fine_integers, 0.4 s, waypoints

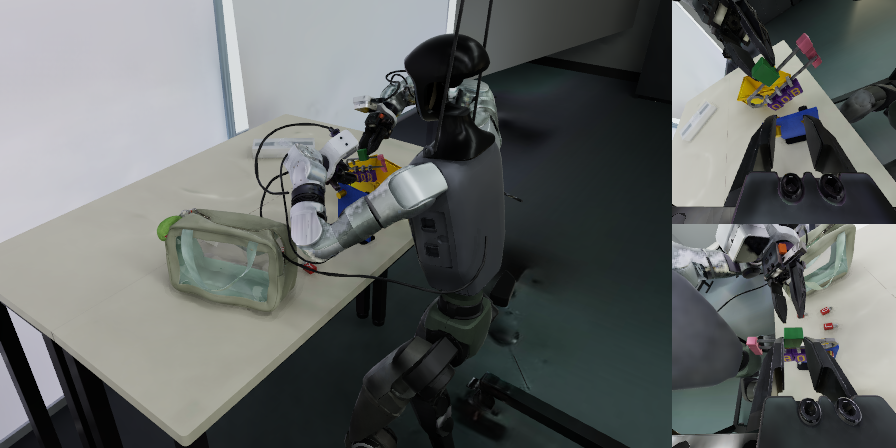R 248 -80 208, -12 87 -47, 93 -6 -35, 20. L 243 -12 180, -7 -86 -50, -89 28 -36, 27. Camera -434 949 760, 51 -69 -52, -80 -60 0
24846,-8011,20761,-16890,-12844,-6241,1980,24292,-1173,18033,11682,-19973,10961,2745

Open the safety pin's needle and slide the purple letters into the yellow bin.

25304,-6732,22492,-16899,-12275,-5686,789,22866,-1053,20880,9096,-20786,13021,2752
